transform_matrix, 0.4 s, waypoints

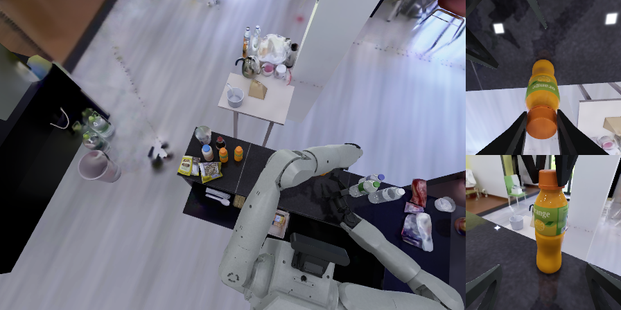R 512 -163 81, 83 53 -17, 54 -84 0, 89. L 579 -128 162, 0 -1 -100, 9 100 -1, 31. Camera 117 264 1340, 29 9 -95, 30 -95 0
right matrix: 0.141 0.540 0.830 0.512 0.089 -0.842 0.533 -0.163 0.986 -0.001 -0.166 0.081; gripper: 0.089
left matrix: -0.996 0.086 0.000 0.579 0.086 0.996 -0.006 -0.128 0.000 -0.006 -1.000 0.162; gripper: 0.031

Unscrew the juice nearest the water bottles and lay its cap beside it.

left matrix: -0.996 0.083 0.008 0.579 0.083 0.996 -0.010 -0.128 -0.009 -0.009 -1.000 0.158; gripper: 0.000
